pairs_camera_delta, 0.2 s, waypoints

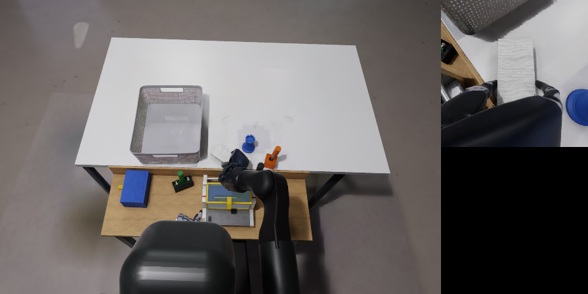R 29 48 1240, -49 1 87, 62 -70 35, 53, tips -18 87 169, -19 155 180, -22 93 113, -40 97 114, -58 100 109. L -79 247 1071, 38 -62 69, 41 -56 -73, 27, tips -11 109 156, -12 161 164, 3 107 105, 22 112 108, 41 115 108. Camera 1141, 2 -48 -88

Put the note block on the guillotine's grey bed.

R: position x=+1 y=-18 z=-31 rotation rx=+0.5 ry=-0.6 rz=-2.2 grip=-49 thumb thumb_x=+0 thumb_y=+0 thumb_z=+0 | L: rotation rx=+0.0 ry=+0.0 rz=-0.1 grip=+4 thumb thumb_x=+0 thumb_y=+1 thumb_z=+0 index index_x=+0 index_y=-1 index_z=+0
